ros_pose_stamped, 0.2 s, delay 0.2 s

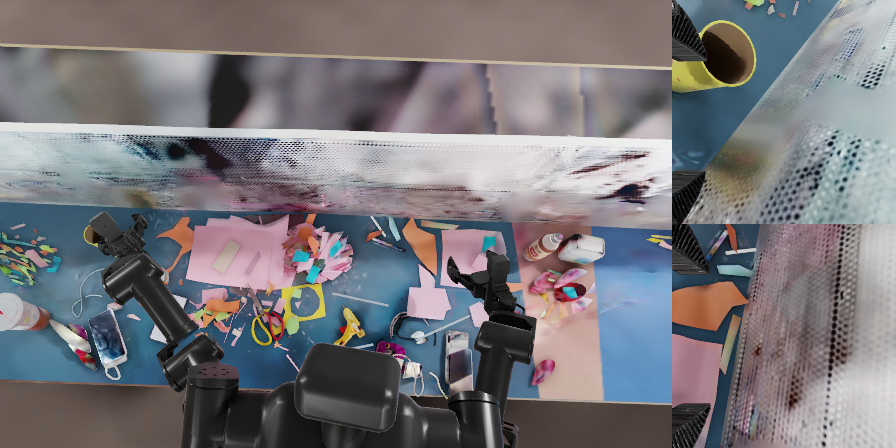R 474 -340 219, 78 22 -59, 27 -96 0, 105. L 461 709 197, 53 56 -63, 72 -69 0, 92. Camera 73 27 1489, 34 2 -94, 9 -100 1
right_pose: {position: {x: 0.4737, y: -0.3402, z: 0.2192}, orientation: {x: -0.883, y: -0.119, z: -0.451, w: 0.062}}
right_gripper: {position: 0.1052}
left_pose: {position: {x: 0.4608, y: 0.7091, z: 0.1973}, orientation: {x: -0.831, y: -0.357, z: -0.393, w: 0.168}}
left_gripper: {position: 0.0923}

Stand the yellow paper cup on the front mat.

left_pose: {position: {x: 0.4486, y: 0.7193, z: 0.1969}, orientation: {x: -0.829, y: -0.366, z: -0.386, w: 0.171}}
left_gripper: {position: 0.0922}
